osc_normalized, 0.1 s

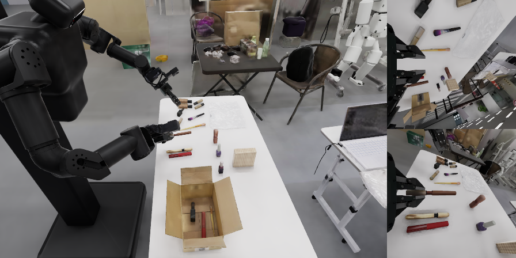R 377 63 99, 40 63 -67, 21 -77 -60, 13. L 407 279 154, 65 -50 -58, 7 -72 69, 28. Camera 492 -793 860, 0 77 -64, 100 -1 0

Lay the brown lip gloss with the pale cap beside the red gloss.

[0.010, -0.060, -0.025, -0.106, -0.021, -0.017, 1.00, 0.006, 0.040, 0.005, 0.118, 0.011, 0.004, 0.46]
